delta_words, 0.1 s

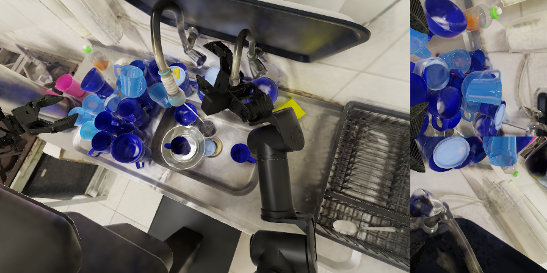R -106 502 387, -65 10 75, 38 -81 44, 95. L -549 546 283, 57 56 60, 73 -1 -69, 95. Camera 866, -16 95 26, 99 16 0

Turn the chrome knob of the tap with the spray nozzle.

R right 0 tipaway 0 close 4
